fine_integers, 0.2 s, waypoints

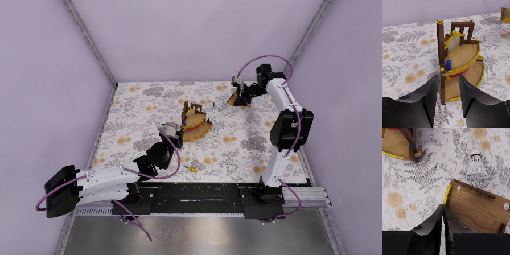R 443 -206 165, 20 72 -66, 97 -26 1, 4. L 256 85 208, 96 -27 -4, -27 -96 3, 29. Camera -121 10 858, 51 2 -86, 1 -100 -2
44287,-20639,16467,-19669,-15185,-8959,387,25624,8529,20779,21053,-2666,20234,2933

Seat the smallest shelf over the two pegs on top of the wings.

41086,-18817,18284,-18979,-15460,-8481,0,25997,8239,21120,21082,-2742,20451,2978
